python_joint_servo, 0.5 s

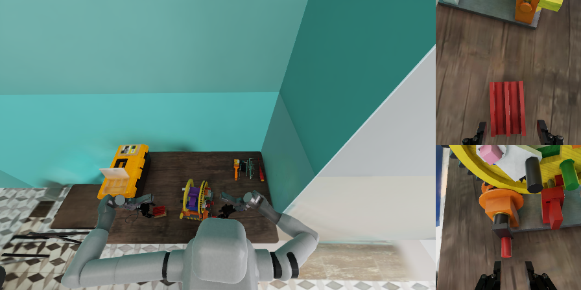R joints 35 49 -60 -111 37 42 41, 297 -3 63, -9 73 -68, 95 -14 -27, 30. L joints -100 95 118 -88 -29 -8 -73, 313 440 89, 8 -50 -86, -99 -17 1, 65. Camera -48 -1 1192, 64 1 -77, 0 -100 -1
right.servo_j([0.609, 0.847, -1.039, -1.929, 0.651, 0.732, 0.718])
right.gripper.move(0.030)
left.servo_j([-1.739, 1.660, 2.056, -1.529, -0.503, -0.137, -1.276])
left.gripper.move(0.065)

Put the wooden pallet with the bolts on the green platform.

left.servo_j([-1.742, 1.671, 2.073, -1.398, -0.621, -0.264, -1.306])
